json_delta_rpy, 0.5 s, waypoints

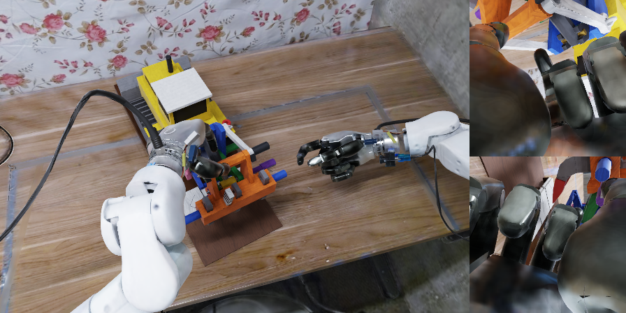R 477 -198 164, -8 96 25, -61 -25 75, 29, tips 51 -134 243, 53 -173 242, 48 -134 149, 70 -130 139, 78 -143 115. L 468 1 280, 12 -48 -87, 98 21 2, 32, tips -26 136 239, -26 176 239, -7 147 143, 14 148 139, 24 161 123. Camera 64 92 893, 54 -16 -83, -29 -96 0

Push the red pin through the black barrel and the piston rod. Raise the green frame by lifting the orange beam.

{"right": {"position": {"x": 61.3, "y": 95.7, "z": 24.9}, "rotation": {"roll": -26.1, "pitch": -16.7, "yaw": 19.2}, "grip": 0.33, "thumb": {"thumb_x": 0.2, "thumb_y": -0.5, "thumb_z": -0.2}, "index": {"index_x": 0.2, "index_y": 0.8, "index_z": -0.3}, "ring": {"ring_x": 0.0, "ring_y": 0.0, "ring_z": -0.1}}, "left": {"position": {"x": 0.1, "y": -2.2, "z": -6.2}, "rotation": {"roll": -0.1, "pitch": -0.1, "yaw": 0.0}, "grip": 0.37, "thumb": {"thumb_x": 0.1, "thumb_y": 0.2, "thumb_z": -0.1}, "index": {"index_x": 0.1, "index_y": -0.3, "index_z": -0.1}, "middle": {"middle_x": 0.0, "middle_y": 0.1, "middle_z": -0.1}}}
